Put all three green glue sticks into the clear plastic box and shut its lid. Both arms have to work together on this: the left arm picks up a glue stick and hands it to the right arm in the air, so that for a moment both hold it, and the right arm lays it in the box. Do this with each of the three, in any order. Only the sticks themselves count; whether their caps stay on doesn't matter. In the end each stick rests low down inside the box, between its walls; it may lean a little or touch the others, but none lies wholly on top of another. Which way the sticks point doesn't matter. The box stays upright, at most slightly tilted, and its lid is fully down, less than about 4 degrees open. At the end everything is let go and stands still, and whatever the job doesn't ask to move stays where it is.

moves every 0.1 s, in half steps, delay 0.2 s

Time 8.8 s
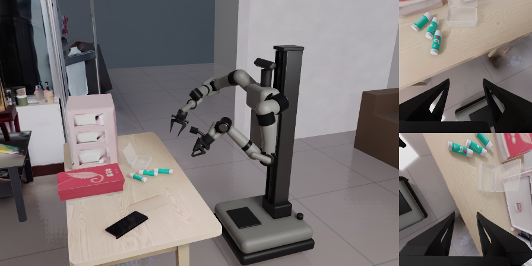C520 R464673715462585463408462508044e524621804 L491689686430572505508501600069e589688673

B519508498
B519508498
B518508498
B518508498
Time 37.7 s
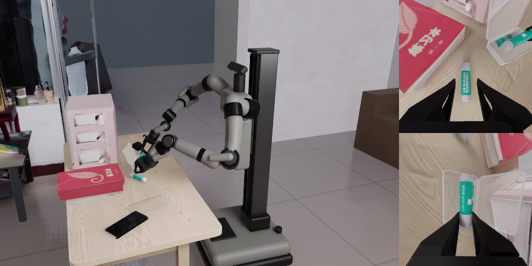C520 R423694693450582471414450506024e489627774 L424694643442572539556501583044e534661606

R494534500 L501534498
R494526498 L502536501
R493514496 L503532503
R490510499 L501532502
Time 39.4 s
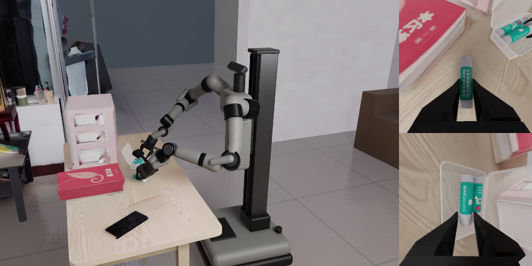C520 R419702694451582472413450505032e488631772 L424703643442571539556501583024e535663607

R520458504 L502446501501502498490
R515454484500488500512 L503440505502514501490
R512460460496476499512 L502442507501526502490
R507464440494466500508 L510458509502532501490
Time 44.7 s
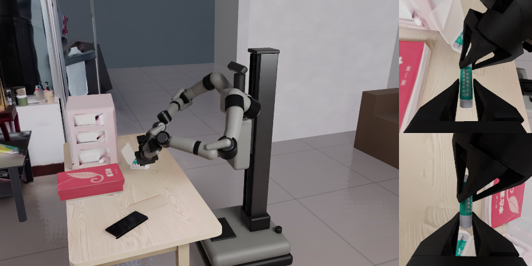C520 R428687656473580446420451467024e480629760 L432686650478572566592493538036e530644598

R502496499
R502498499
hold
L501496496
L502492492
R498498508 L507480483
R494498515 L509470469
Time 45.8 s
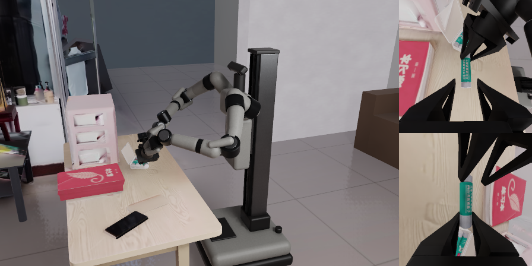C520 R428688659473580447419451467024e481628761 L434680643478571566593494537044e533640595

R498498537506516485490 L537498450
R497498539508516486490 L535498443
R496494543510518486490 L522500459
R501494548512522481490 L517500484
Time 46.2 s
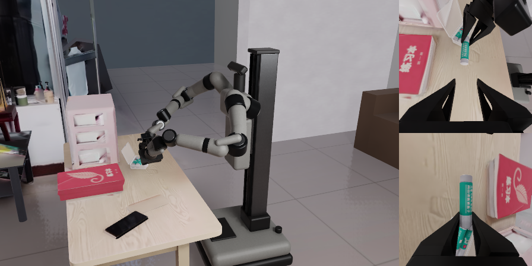C520 R427688665475583451414457472024e482626764 L440678633478572566592494538044e540637591

R499494556512526479490 L508500494
R496494557512526479490 L503500497
R499496556513526477490
R499496556513526477490
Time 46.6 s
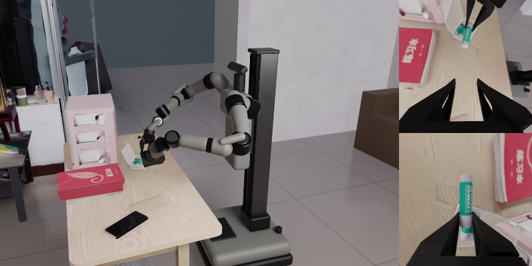C520 R427688675480590462406472484024e482623765 L442678630478572566592494538044e543635589

R495494555512526479490
R496496549511522482490
R498496537508518488490
R500496529505514489490
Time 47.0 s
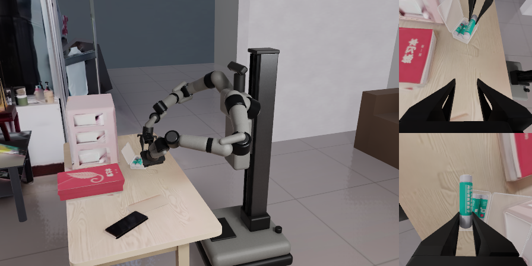C520 R427688685488595472401487498024e482620765 L442678630478572566592494538044e543635589

R499498527505512489490
R497498524505510491490
R498496514504508495490
R500502506
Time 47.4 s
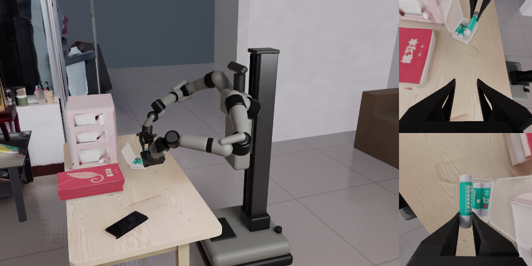C520 R427689691493597477400495507024e482619765 L442678630478572566592494538044e543635589

R499508502
R499512502
R499508502
R500506500
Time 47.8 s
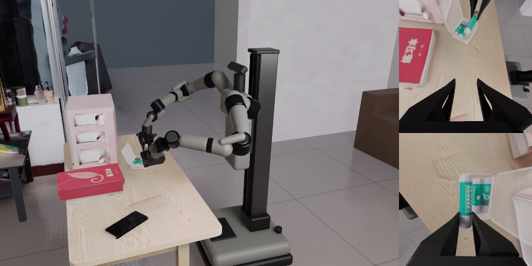C520 R427690693494597478401496510024e482619765 L442678630478572566592493538044e543635589

R499504498
R499504498
hold
hold
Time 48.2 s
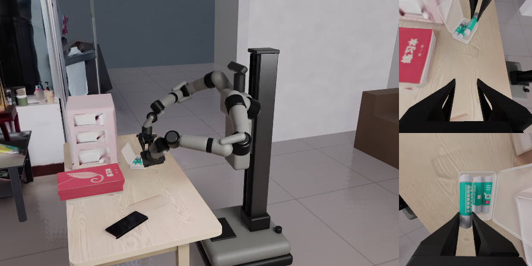C520 R427691693495598479401497510024e482620765 L442678630478572566592493538044e543635589

hold
hold
hold
hold
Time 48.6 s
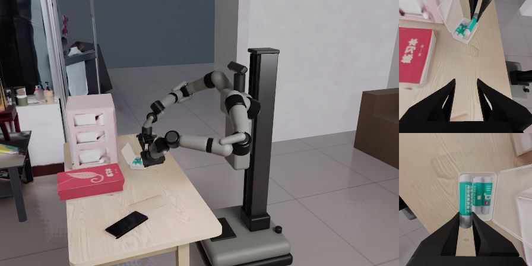C520 R427691693495598479401497510024e481620765 L442678630478572566592493538044e543635589

R498502499
R498506499501498498490
R496518499
R494526498502496499490
R499530498
R505528497
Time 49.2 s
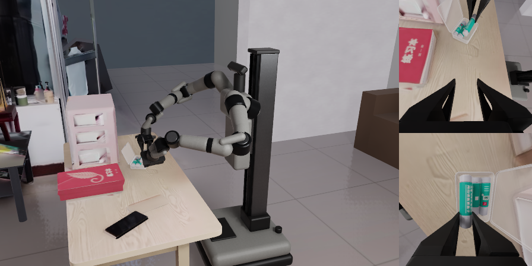C520 R425693693494598479401496509024e481621764 L442678630478572566592493538044e543635589

R504520499
R504516501
R500508500
hold
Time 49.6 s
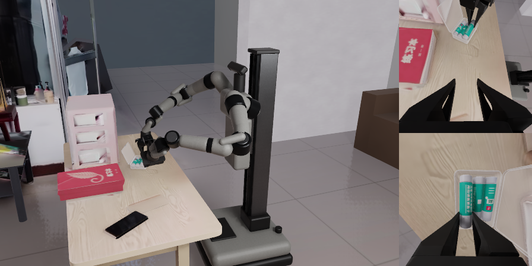C520 R426698693495598479400497508024e481623763 L442678630478572566592493538044e543635589

R502500499500500500514
R502500501500500500508
R502500501501500498505
hold
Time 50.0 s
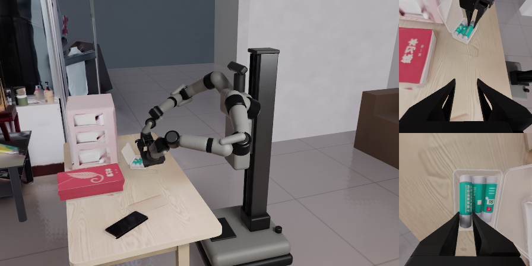C520 R425699693495598479400496508029e481624763 L442678630478572566592493538044e543635589

hold
hold
R502492501
R501486502
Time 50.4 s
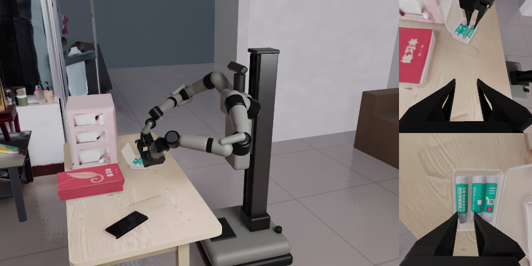C520 R425699693495598479400497508032e481624763 L442678630478572566592493538044e543635589

R501468504
R501452504499500502500
R487442509496500513500
R476442512492500521500
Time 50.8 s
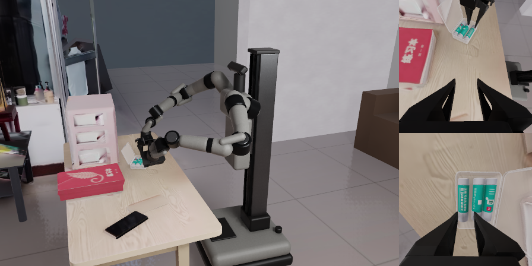C520 R426696692495598479400497507032e481622763 L442678630478572566592493538044e543635589

R463444512489500530468
R459446511486498533468
R462454510486498533482
R461456514486498533500
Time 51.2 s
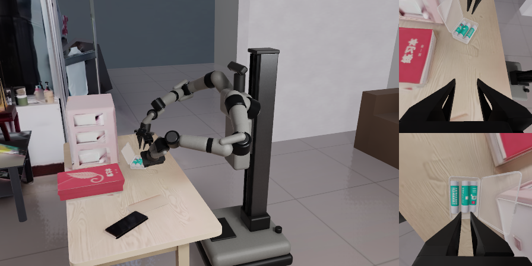C520 R421684692479594473402480506009e484618769 L442678630478572566592493538044e543635589

R449464510488498526500
R440472512493500517500
R452484513497502512500
R460490503
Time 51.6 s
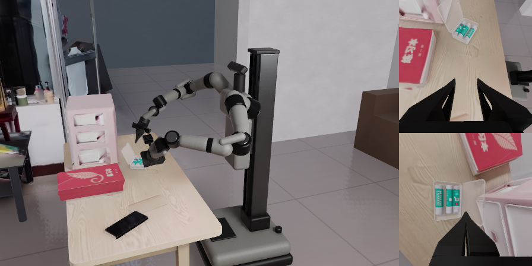C520 R412676694462585464408461507000e487618773 L442678630478572566592493538044e543635589

R461496499
R457496504
R467490499
R472488496
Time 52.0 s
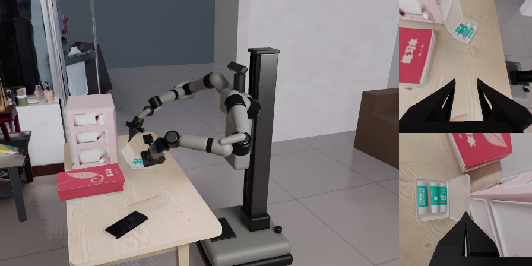C520 R403676696459584464409459508000e485619772 L442678630478572566592493538044e543635589

R478490498
R484492499
R486492498
R484492498
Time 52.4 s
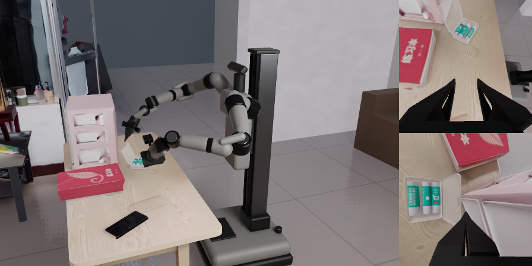C520 R398676696459583464409459508000e484620770 L442678630478572566592493538044e543635589

R481490501
R481490501
R486490498
R492492498
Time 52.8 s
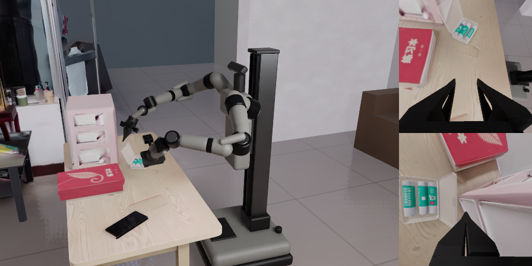C520 R395676696459583464409459508000e483620768 L442678630478572566592493538044e543635589

R497492497
R496492499
R496492499
R496492501
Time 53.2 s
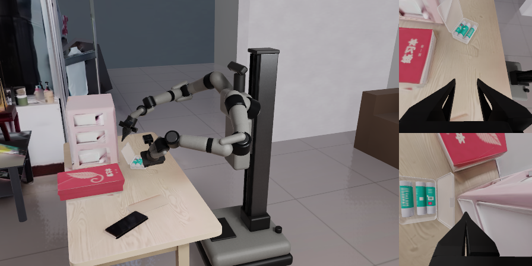C520 R394675696459583463409459508000e483621768 L442678630478572566592493538044e543635589

R498494501
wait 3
R500506500
R500514500
R500540500
R505564497
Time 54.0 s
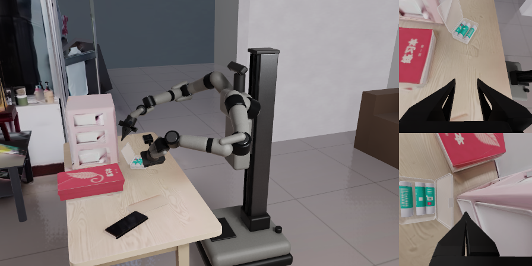C520 R394675696458583463410458508000e482621768 L442678630478572566592493538044e543635589

R516556496501498498500
R524536496
R534502497
R547486495
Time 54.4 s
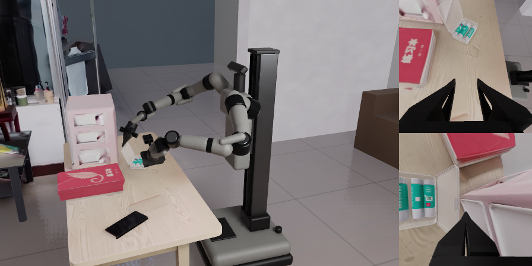C520 R395684696459583463409458507000e483624768 L442678630478572566592493538044e543635589

R551488502
R551494504
R553502503
R552508500
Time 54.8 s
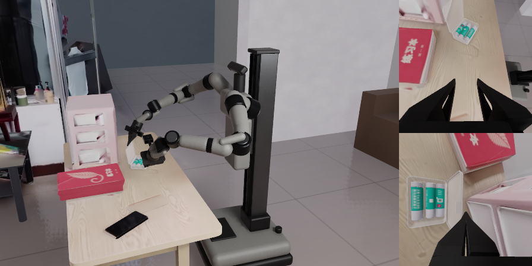C520 R403681694459583462410458506000e485622771 L442678630478572566592493538044e543635589

R552518498
R553528497
R551538490
R546542486
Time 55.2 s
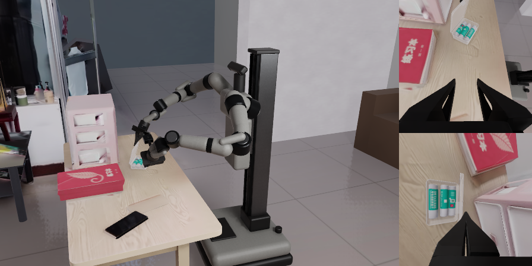C520 R413681692458582462410457506000e487621774 L442678630478572566592493538044e543635589

R538546484
R533546480
R523544478
R516542480
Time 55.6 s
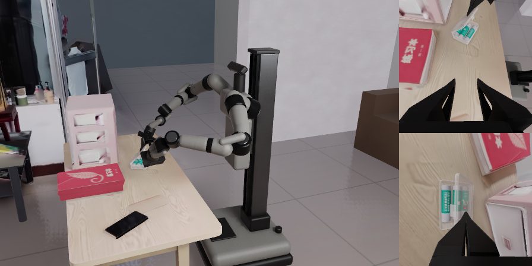C520 R420689690458583463410458507000e488625774 L442678630478572566592493538044e543635589

R508534488
R506530493
R507514496
R508502500
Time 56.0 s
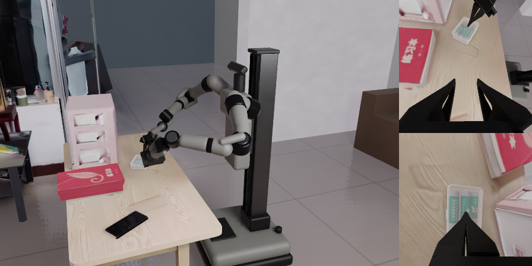C520 R423696686459583463410458506000e487630772 L442678630478572566592493538044e543635589

R517472513500500500540
R529446523500500500540
R531430536502502501536
R526422541503504503515
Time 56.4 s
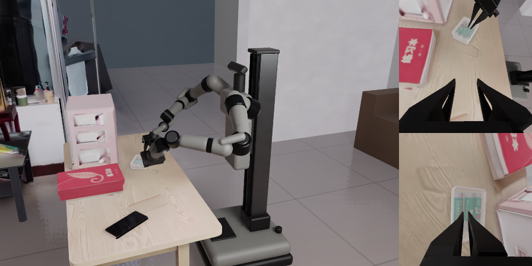C520 R426694686460583461409459505019e488628773 L442678630478572566592493538044e543635589

R520444531
R512468522
R506490514
R504498509
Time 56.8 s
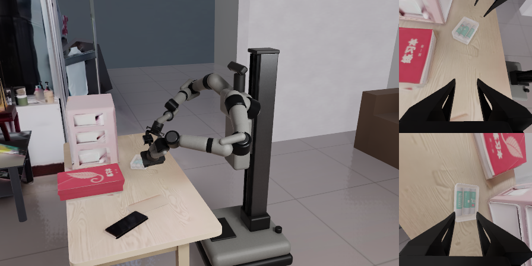C520 R431681691459583462410458506043e492619779 L442678630478572566592493538044e543635589

R503500505
R503500505
R503500503
hold
hold
